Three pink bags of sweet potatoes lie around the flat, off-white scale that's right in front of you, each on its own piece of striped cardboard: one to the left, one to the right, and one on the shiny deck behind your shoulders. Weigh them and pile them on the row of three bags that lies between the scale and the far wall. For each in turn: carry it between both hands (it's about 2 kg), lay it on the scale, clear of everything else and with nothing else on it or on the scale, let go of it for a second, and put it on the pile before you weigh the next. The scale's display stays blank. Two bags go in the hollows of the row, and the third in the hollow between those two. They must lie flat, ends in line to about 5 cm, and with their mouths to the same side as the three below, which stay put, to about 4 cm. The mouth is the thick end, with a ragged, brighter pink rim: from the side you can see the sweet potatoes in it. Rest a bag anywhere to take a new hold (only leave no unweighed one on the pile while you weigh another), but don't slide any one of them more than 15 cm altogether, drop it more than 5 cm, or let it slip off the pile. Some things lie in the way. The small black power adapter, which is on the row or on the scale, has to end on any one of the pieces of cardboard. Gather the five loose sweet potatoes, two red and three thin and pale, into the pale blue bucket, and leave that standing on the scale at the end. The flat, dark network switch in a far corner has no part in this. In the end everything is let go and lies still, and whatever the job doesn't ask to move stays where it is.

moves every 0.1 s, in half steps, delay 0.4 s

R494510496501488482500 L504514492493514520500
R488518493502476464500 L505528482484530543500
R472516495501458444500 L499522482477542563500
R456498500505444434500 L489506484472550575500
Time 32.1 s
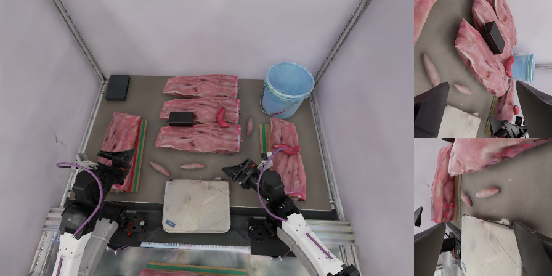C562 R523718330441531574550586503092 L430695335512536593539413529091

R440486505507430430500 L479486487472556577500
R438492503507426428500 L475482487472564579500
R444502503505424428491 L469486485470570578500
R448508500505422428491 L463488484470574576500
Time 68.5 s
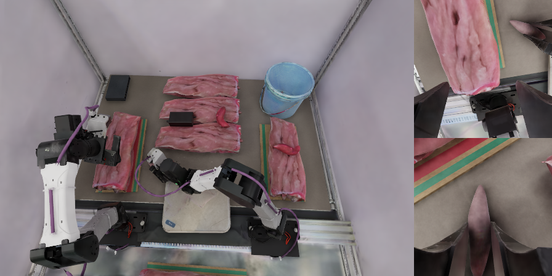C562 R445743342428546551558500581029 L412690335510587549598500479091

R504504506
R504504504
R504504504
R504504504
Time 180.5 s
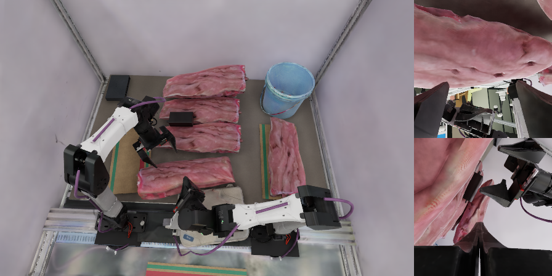C562 R481699316443542571445417505000 L461709339528593475579493561092

R504496502 L497504526514500501500
L501502514508500500500
L502500506
hold
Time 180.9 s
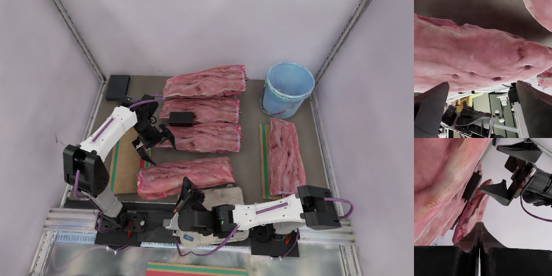C562 R481698316444541572444417504000 L459710343526594480580491560092

L502498496
L502496496
L502498496
L505494484492500498500
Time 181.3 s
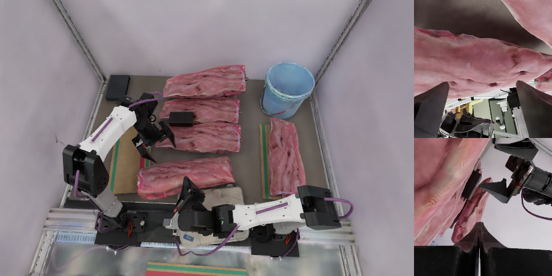C562 R482698316444541572444417504000 L459710346526596485580488559092

L510488461482500497500
L514484449476500495500
L512484453476498495500
L510488463482498497500
L507490474486498497500
L507492480488498499500
L507494482490498498500
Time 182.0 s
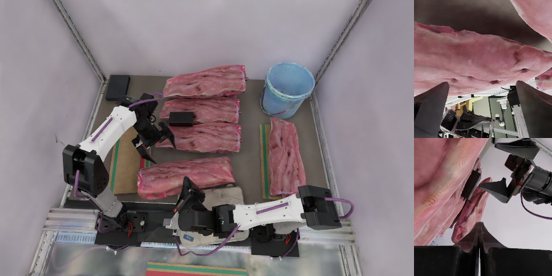C562 R482698316444541572444417504000 L459710344526595482580489560092

L507494482490498498500
L505496486492498498500
L504498490494498500500
L502500494
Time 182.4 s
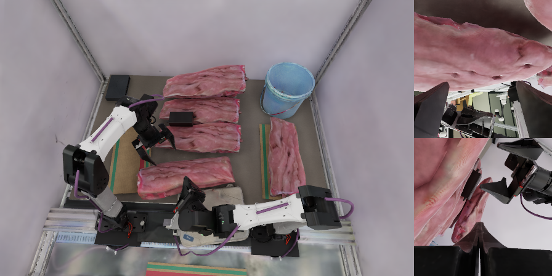C562 R482698316444541572444417504000 L459709342527594478580491560092

hold
hold
hold
R498500500
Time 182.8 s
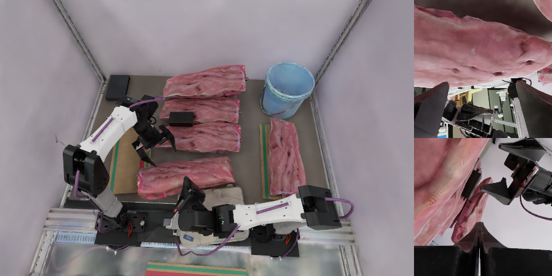C562 R482698316444541572444417504000 L460708340528593475579492561092

R500496500
R500494500
R500494500
R500496500
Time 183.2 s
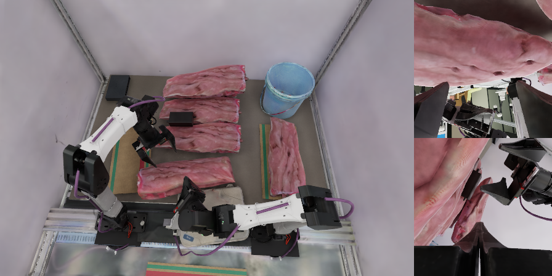C562 R482698316444541572444417504000 L460708340528593475579493561092

hold
hold
hold
R510510500494490494500 L482492493502510494500
R518522501487478489500 L463482484504518490500
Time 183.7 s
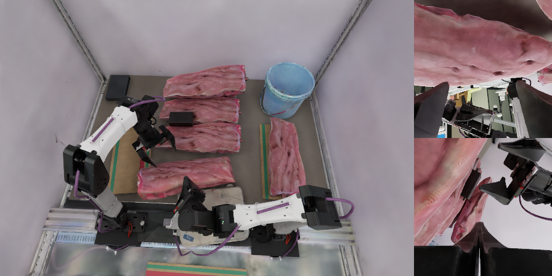C562 R482697316444541572444417504000 L460708340528593475579493561092

R563532521481474487514 L416478470509518482481
R606546543477472485507 L376474456515516477481
R643560555475472485534 L343486437519508475460
R646562547473468487525 L338498428523506475460
R642556543478474497540 L361522433525500475460
R638556541482480501533 L381538444525496477460
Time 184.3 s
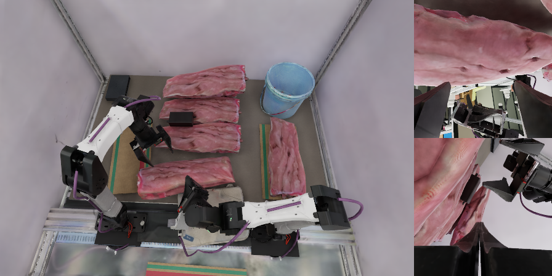C562 R486696317439544565445417504006 L454707339531592475581489558080

R609572527484482507540 L437556447523498477468
R579582512485480513525 L480570449521498477481
R533632484477474517511 L518566457517506479500
R510664467471470521500 L533552470515508481500
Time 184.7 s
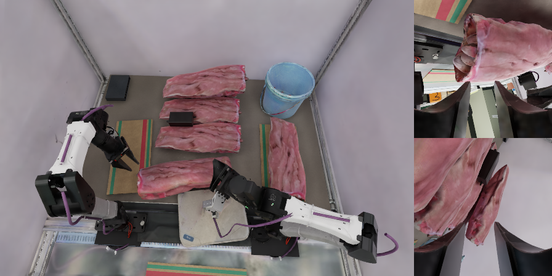C562 R514696331436546562449415511048 L429707330541590488573475564026

R492654462469472522500 L522530495515506487500
R484616469473476521500 L512518505514504493500
R477552481487482519500 L504506510512504495500
R475522489495484514500 L502504508510504498500
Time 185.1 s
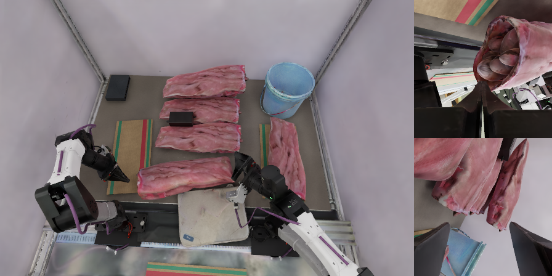C562 R534712336435546560457412521081 L425718319552585491567466566000

R482514493496488508500 L504502504508504496500
R488514495496492506500 L504502504508504496500
R492520494494494504500 L504502502506502498500
R492520492496494502500
